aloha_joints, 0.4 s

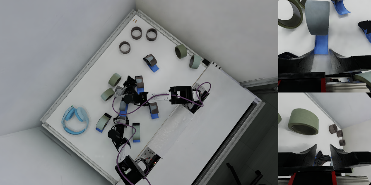R joints 40 121 72 16 53 -21, 456 -90 95, 91 -26 -33, 6 -70 71, 50. L joints -12 104 26 45 41 24, 325 133 23, 48 -78 -40, -85 -52 0, 55. Camera 292 -6 1184, 4 -6 -100, -78 -62 1
[-0.214, 1.811, 0.458, 0.780, 0.722, 0.414, 0.59, 0.702, 2.112, 1.258, 0.279, 0.921, -0.365, 0.54]

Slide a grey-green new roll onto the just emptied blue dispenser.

[-0.214, 1.811, 0.458, 0.780, 0.722, 0.414, 0.32, 0.717, 2.179, 1.279, 0.457, 0.935, -0.432, 0.54]
